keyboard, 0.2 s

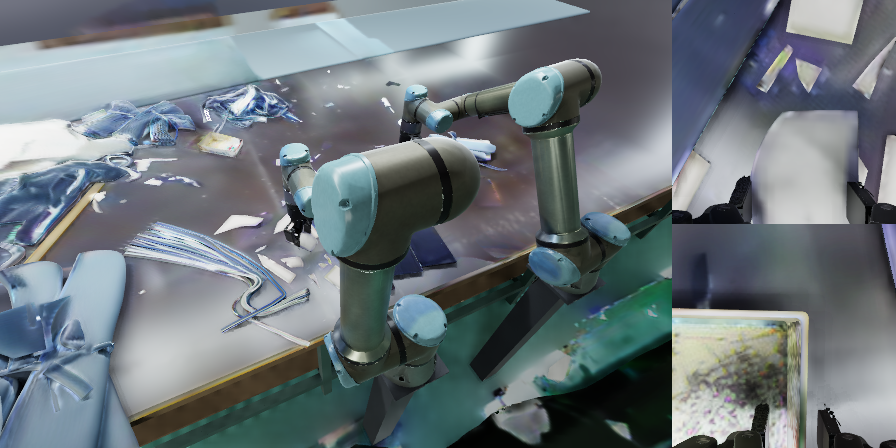R 281 854 1112, 1 100 -1, -96 1 -28, 32. L -105 806 686, -2 100 -2, -47 -2 -88, 59. Camera 888, 0 74 68, 100 0 0

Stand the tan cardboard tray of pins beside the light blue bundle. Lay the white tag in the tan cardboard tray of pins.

R> r18 L> d32 r10 w33 e4 x40
